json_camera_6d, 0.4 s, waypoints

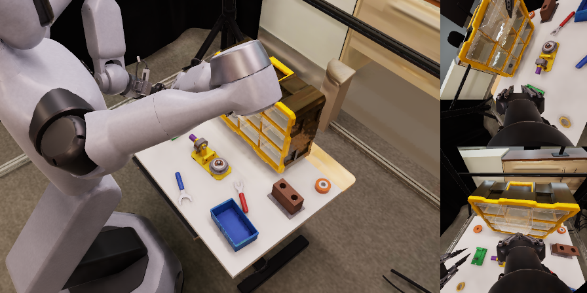R 46 -117 1228, 43 10 90, 74 52 -42, 0. L -156 -156 1371, 61 18 77, -27 96 -1, 28. Camera 1128, 0 -63 -78
{"right": {"position": [0.046, -0.117, 1.228], "rotation": [0.514, -0.845, -0.147, 0.743, 0.524, -0.416], "gripper": 0.000}, "left": {"position": [-0.156, -0.156, 1.371], "rotation": [0.747, 0.205, -0.633, -0.273, 0.962, -0.010], "gripper": 0.028}}

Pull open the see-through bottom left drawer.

{"right": {"position": [0.084, -0.140, 1.247], "rotation": [0.517, -0.843, -0.147, 0.741, 0.527, -0.416], "gripper": 0.000}, "left": {"position": [-0.114, -0.140, 1.389], "rotation": [0.561, 0.411, -0.719, -0.371, 0.901, 0.226], "gripper": 0.028}}
